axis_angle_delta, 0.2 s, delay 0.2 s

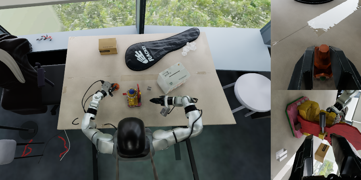R 241 -133 136, 18 85 -49, 0 50 87, 25. L 401 118 39, 66 -62 -42, -69 -73 -1, 20. Camera 3 -15 1039, 33 -2 -94, -6 -100 0

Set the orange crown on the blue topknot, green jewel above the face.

right position: 0.0 0.0 0.0; rotation: -0.38 0.31 0.87 0.1; gripper: 2.6
left position: -0.1 -0.2 0.0; rotation: 0.64 -0.37 -0.67 0.6; gripper: 0.0
